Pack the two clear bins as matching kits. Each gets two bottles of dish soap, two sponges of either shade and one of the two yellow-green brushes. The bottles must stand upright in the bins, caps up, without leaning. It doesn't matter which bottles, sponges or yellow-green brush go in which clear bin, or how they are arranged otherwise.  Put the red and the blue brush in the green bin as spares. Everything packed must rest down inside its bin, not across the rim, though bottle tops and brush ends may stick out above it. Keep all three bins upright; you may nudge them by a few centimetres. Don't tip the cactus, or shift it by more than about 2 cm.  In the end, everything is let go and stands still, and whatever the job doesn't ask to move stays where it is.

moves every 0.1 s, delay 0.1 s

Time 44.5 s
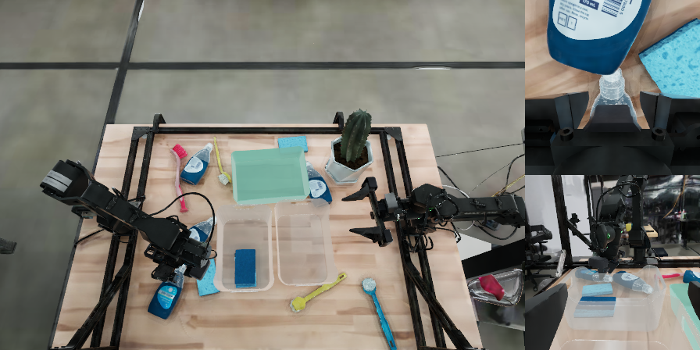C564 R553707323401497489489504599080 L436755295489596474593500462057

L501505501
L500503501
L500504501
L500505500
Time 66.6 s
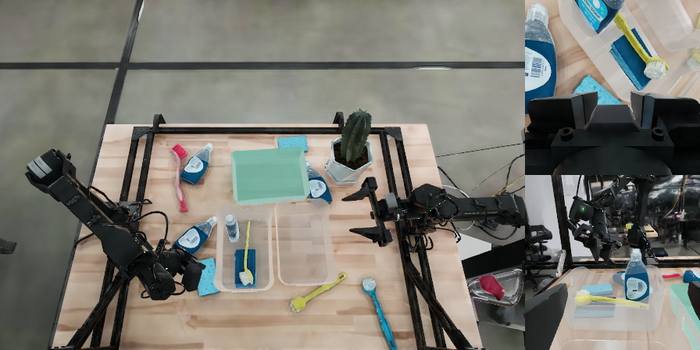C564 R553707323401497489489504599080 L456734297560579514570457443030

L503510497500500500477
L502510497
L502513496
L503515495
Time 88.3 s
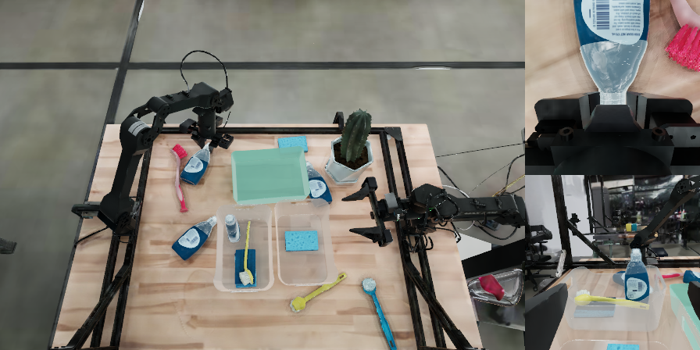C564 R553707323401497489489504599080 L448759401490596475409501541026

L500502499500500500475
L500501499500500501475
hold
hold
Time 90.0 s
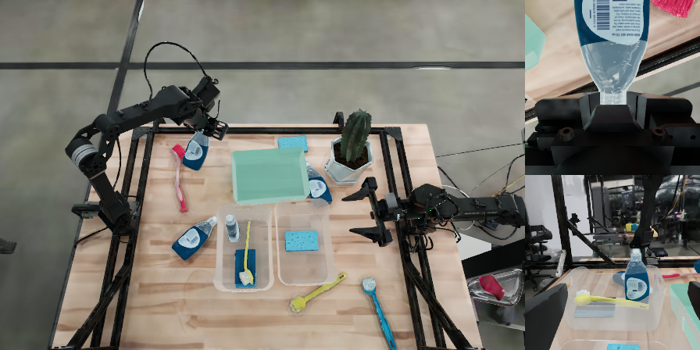C564 R553707323401497489489504599080 L452726405514592536411496545026

L493453494521498487490
L492460494517498489490
L493469495513498492490
L495481497508498495490
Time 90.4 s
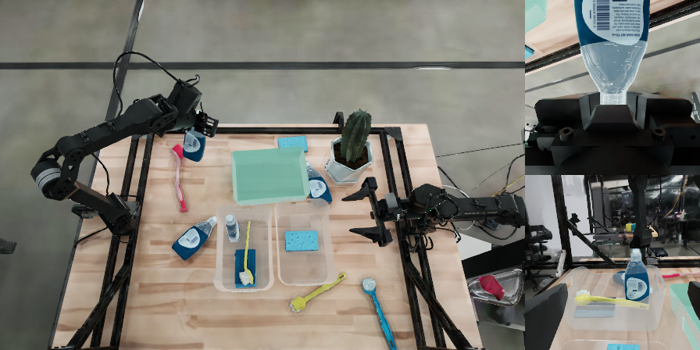C564 R553707323401497489489504599080 L450709403527576559409499542026

L498491499504499497490
L500496500
L500497501
L499497500
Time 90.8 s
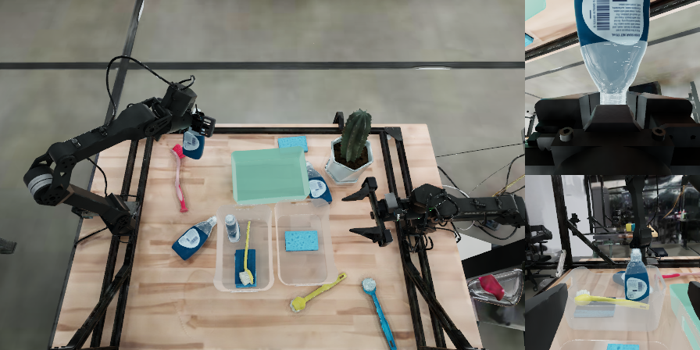C564 R553707323401497489489504599080 L450706403529572563409500542026

L499497501
L499497501
L500498500
hold
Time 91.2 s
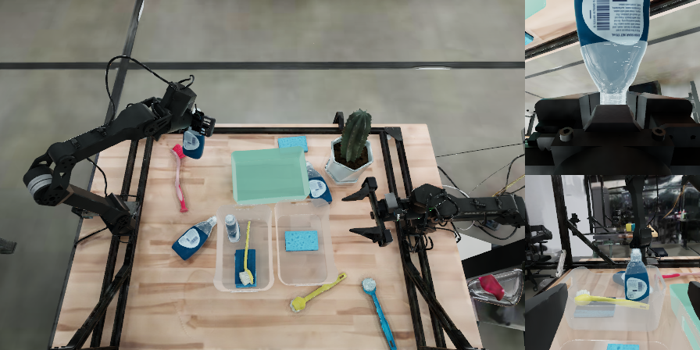C564 R553707323401497489489504599080 L450706403529572563409500541026

hold
L507497498501502500490
L528492493503509498490
L556484483506517495490
L581477468509524492490
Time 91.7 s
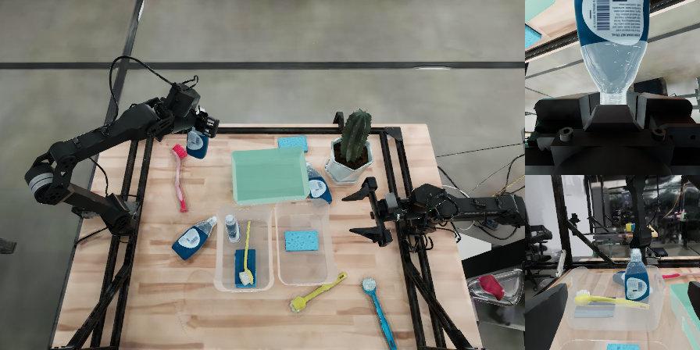C564 R553707323401497489489504599080 L457704401535570563412501548026

L597471448510530489490
L604467428511534487490
L603465406511536485490
L593465389510536484490
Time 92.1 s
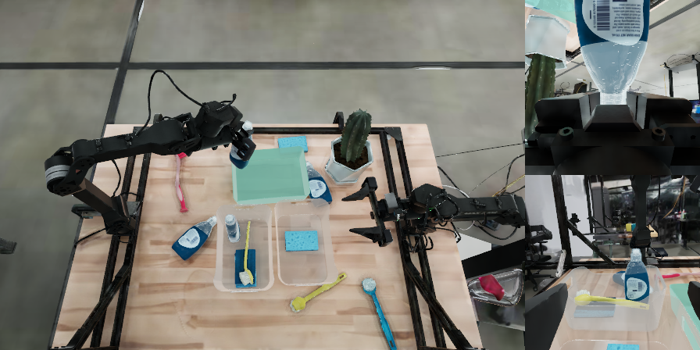C564 R553707323401497489489504599080 L495693378569553549440503580026

L577465379509534484490
L557468379507531484490
L538474391505526486490
L522481414503520489490
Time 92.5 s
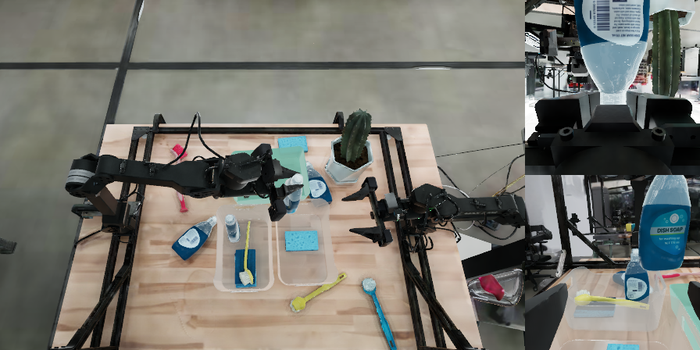C564 R553707323401497489489504599080 L525681331594532515483501599026

L511488448502512493490
L504495480501504497490
L501499497
hold
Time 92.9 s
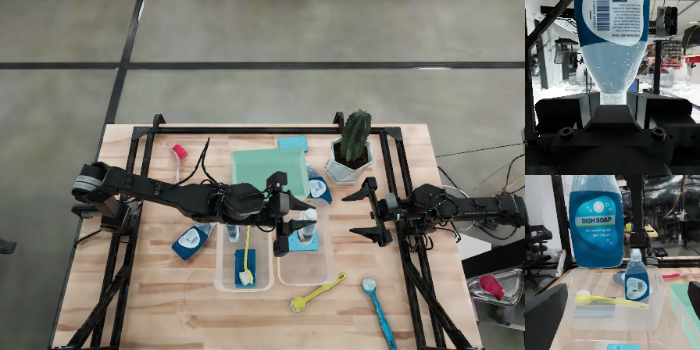C564 R553707323401497489489504599080 L529677313597524502498500600026

hold
hold
L504505498
L514522492
L525542484
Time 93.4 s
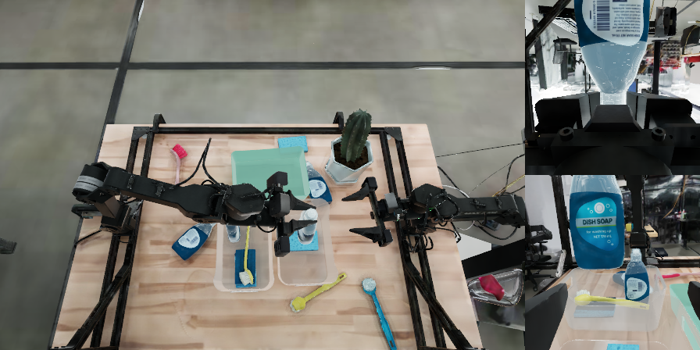C564 R553707323401497489489504599080 L530678313597523502498500600026

L531563478
L530573475
L524577475
L516572477
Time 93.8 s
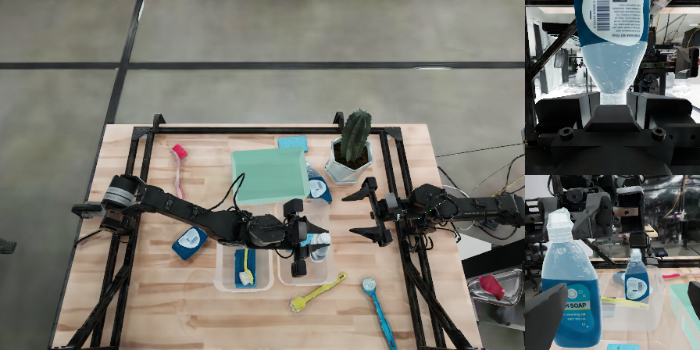C564 R553707323401497489489504599080 L540700305597524502498499600026

L509560482
L504537489
L501514497
hold
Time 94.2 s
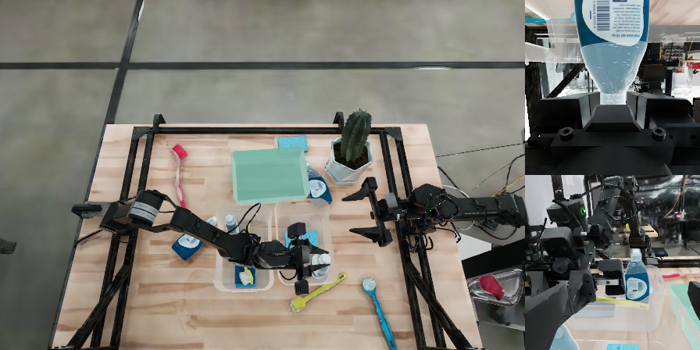C564 R553707323401497489489504599080 L544724298597524502498498600026

hold
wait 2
L500502500499500501525
L500503500499500501525
L500501500500500500521
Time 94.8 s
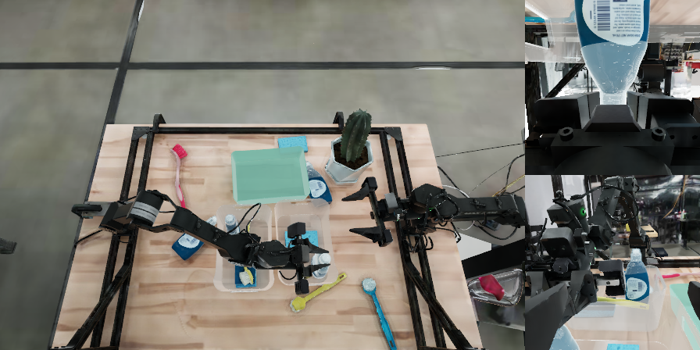C564 R553707323401497489489504599080 L544724298597524502498499600037

hold
hold
hold
hold
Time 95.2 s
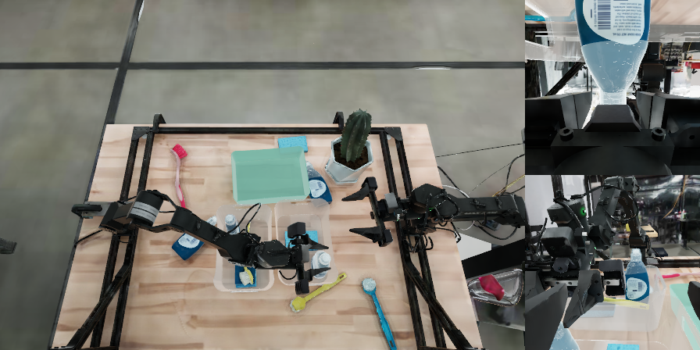C564 R553707323401497489489504599080 L544724298597524502498500600049

hold
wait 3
L501489500
L501467500
L500447500
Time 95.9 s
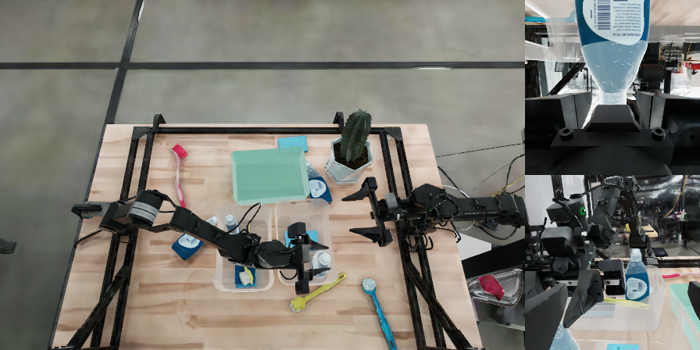C564 R553707323401497489489504599080 L544722298597525502498499600049

L498452501
L498477501
L500495500
hold
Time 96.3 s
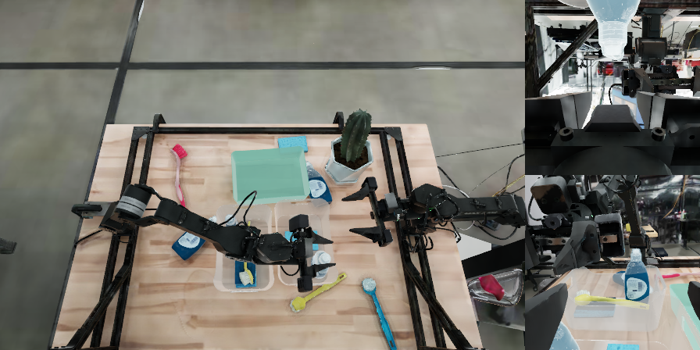C564 R553707323401497489489504599080 L544708298597524502498499600049

hold
hold
L498501509499499501500
L493507534497494506500
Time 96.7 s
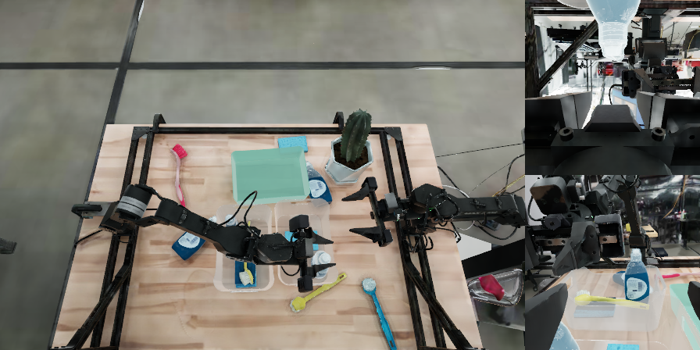C564 R553707323401497489489504599080 L544708298597524503498499600049

L483517566494487512500
L468526596491480516500
L447534614488474520500
L423540621485468522500
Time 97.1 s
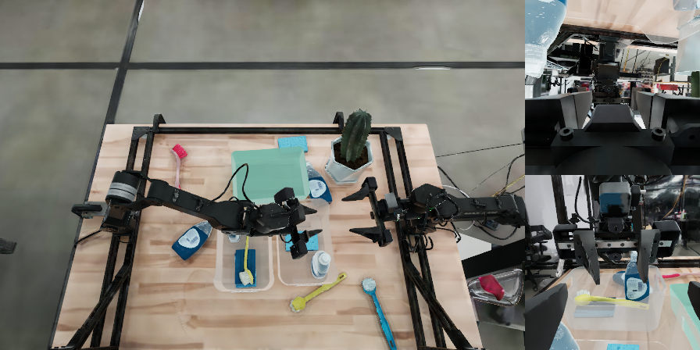C564 R553707323401497489489504599080 L534715327589541519477506597049

L399544617482464523500
L379547603480461522500
L364547582480459521500
L359545555480458519500
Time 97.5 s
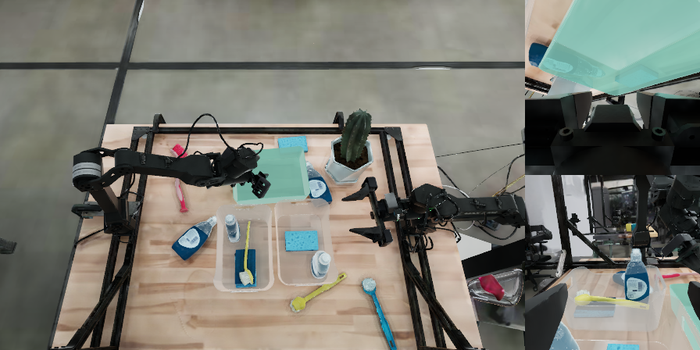C564 R553707323401497489489504599080 L499729367560569541435512575049

L364540529480459517500
L379535508482463514500
L400528495485469511500
L426521488489477508500
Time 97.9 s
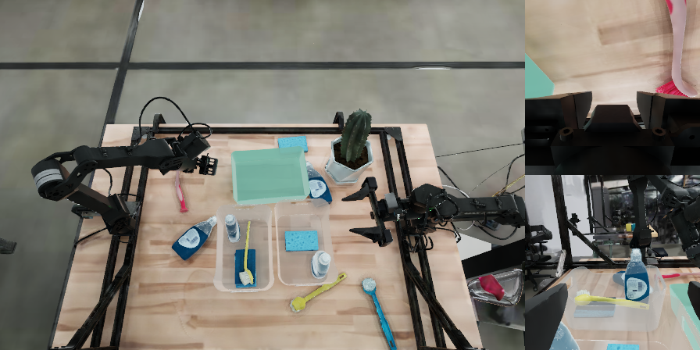C564 R553707323401497489489504599080 L445744381516590541403506524049

L458511490494486505500
L484505495498494502500
L497500500
hold
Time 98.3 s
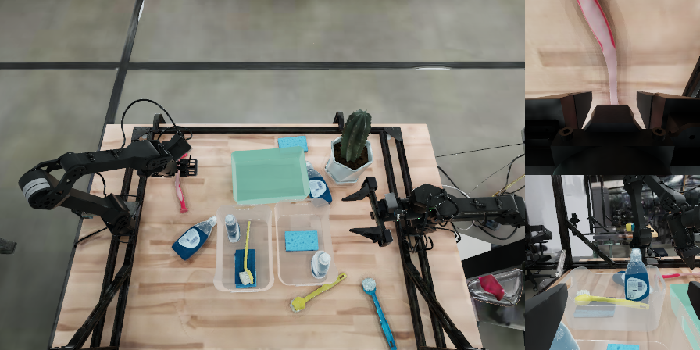C564 R553707323401497489489504599080 L425750377501594534400500502049

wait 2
L501506500500500500491
L501512500500500500491
L500515500500500500494
L500511500
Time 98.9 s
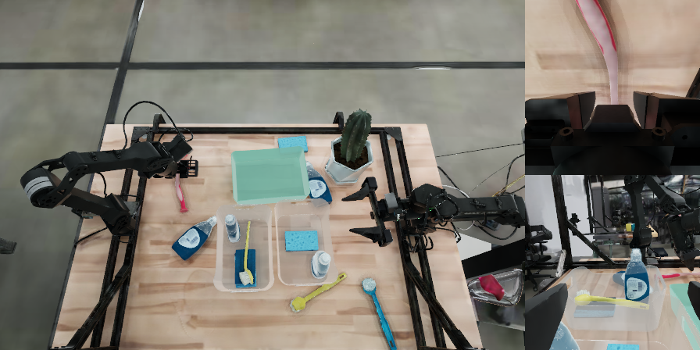C564 R553707323401497489489504599080 L425752377501594534400500502041

L500511500
L500513500
L499512499
L499508500
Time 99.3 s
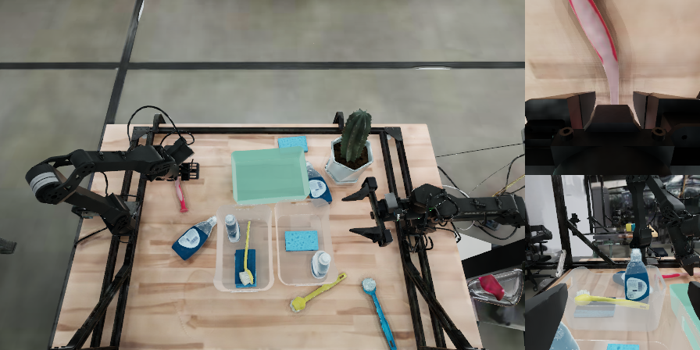C564 R553707323401497489489504599080 L425757377501594534400500502041

L499505500
L499503500
L500501500500500500460
L499501500499500500460
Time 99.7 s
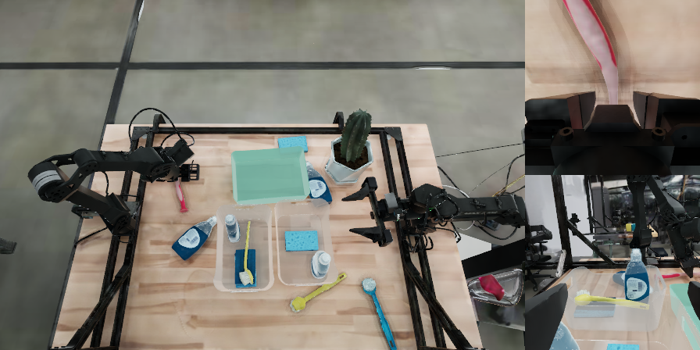C564 R553707323401497489489504599080 L425759377501594534400500502041

L500500500500500500473
L500500499500500500491
L500501499500500500491
L500501500500500500491
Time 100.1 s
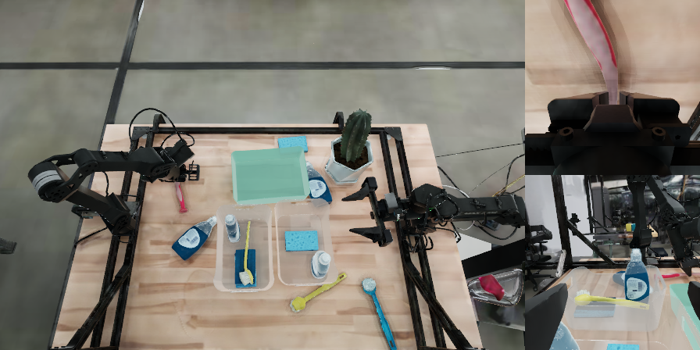C564 R553707323401497489489504599080 L425759377501594534400500502010

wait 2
L500494500
L500488501
L501484501
L501484501
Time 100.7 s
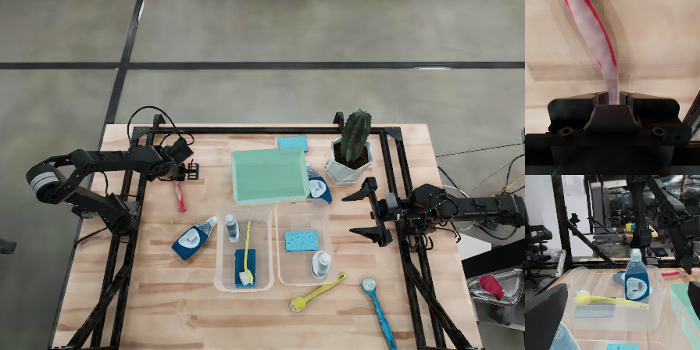C564 R553707323401497489489504599080 L425756377500594534400500502010

L502489501
L501489500
L500486499
L500484500
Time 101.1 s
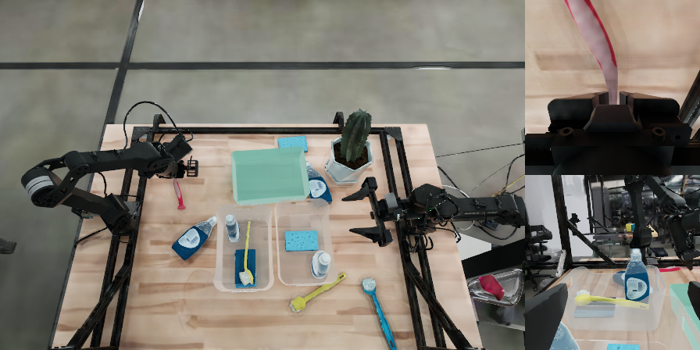C564 R553707323401497489489504599080 L425751377501594534400500502010

L500484500
L500489500
L500495500
hold
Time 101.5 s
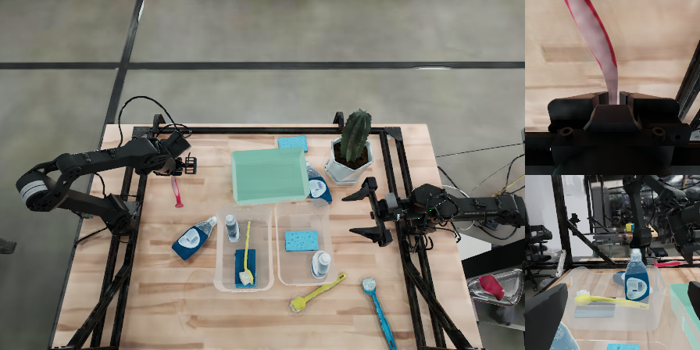C564 R553707323401497489489504599080 L424747377501594534400500502010

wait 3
L503498501500501500491
L511495503500504500491
L523491507499509500491
L534489509499514501491
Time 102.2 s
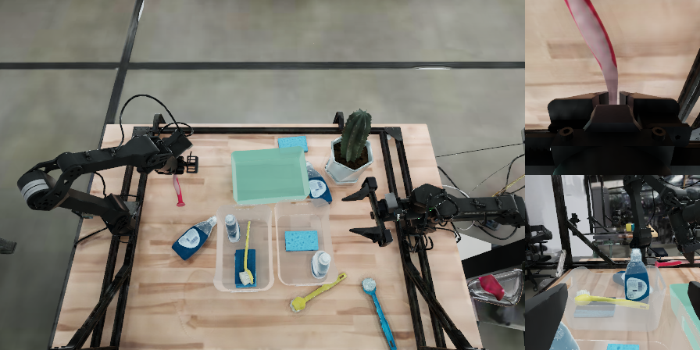C564 R553707323401497489489504599080 L427745378502594534400500505010

L544487510499518501491
L552486510499521501491
L560486509499523500491
L565487507500525500491
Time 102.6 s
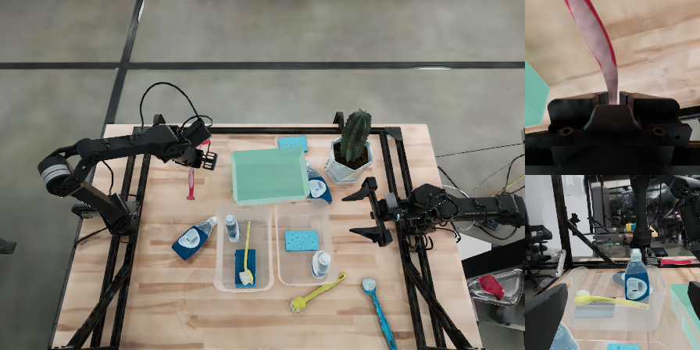C564 R553707323401497489489504599080 L446740382510595531405500530010

L569490503500526500491
L570493500501526500491
L570498496501526500491
L567500492501526499491
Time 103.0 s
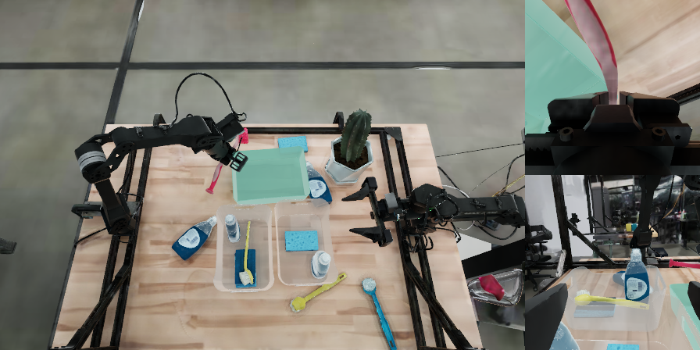C564 R553707323401497489489504599080 L470737384519595526419500558010

L562503488500525499491
L556504487501523499491
L548506486501519499491
L537507487501516500491
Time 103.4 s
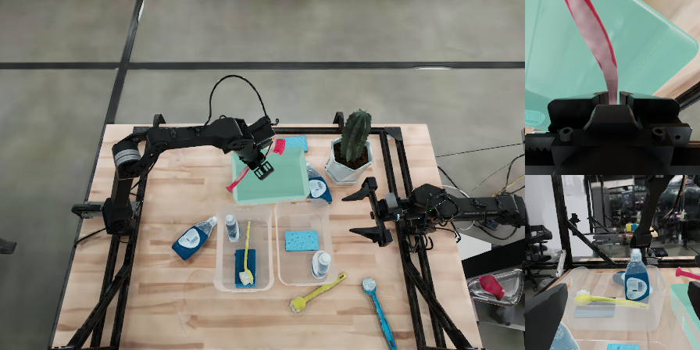C564 R553707323401497489489504599080 L497739379528594517446501584010

L527505490501512500491
L516503493501507500491
L507502497
hold
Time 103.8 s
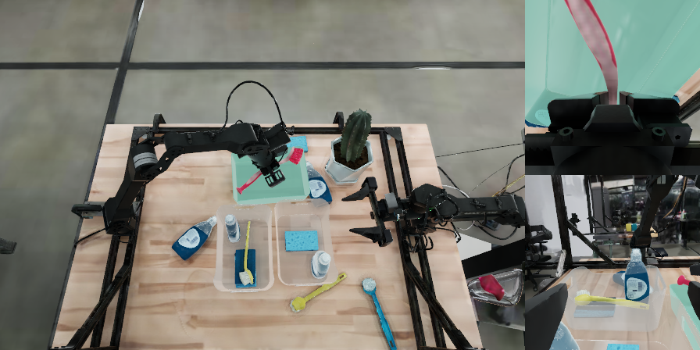C564 R553707323401497489489504599080 L507741375531594514459500591010

hold
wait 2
L501511501
L502533502
L501551500
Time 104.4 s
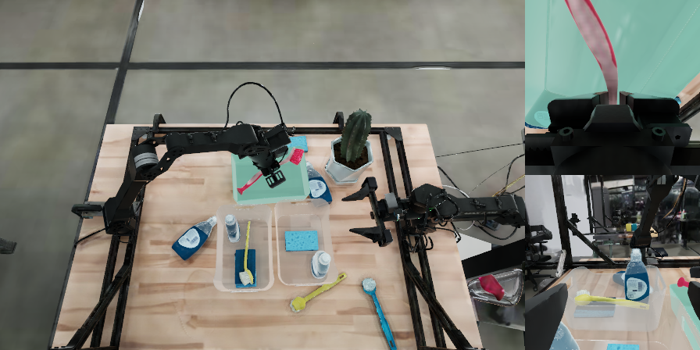C564 R553707323401497489489504599080 L507744376531594514459500591010

L499545499
L499522499
L500504500
hold
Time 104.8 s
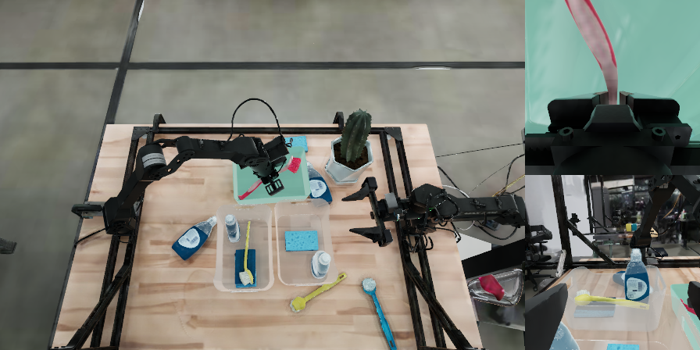C564 R553707323401497489489504599080 L507758376531594514458500591010

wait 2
L500500500500500500527
L500501500500500500527
L500501500500500500522
hold
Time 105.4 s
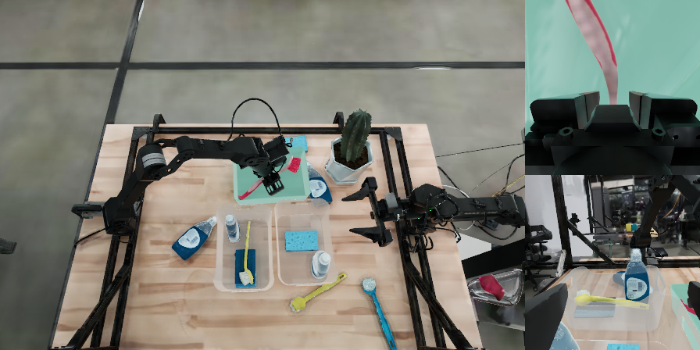C564 R553707323401497489489504599080 L507758376531594514458500591034

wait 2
L502497502498498498500
L508485509495492494500
L515470517491484490500
L519456524486477486500
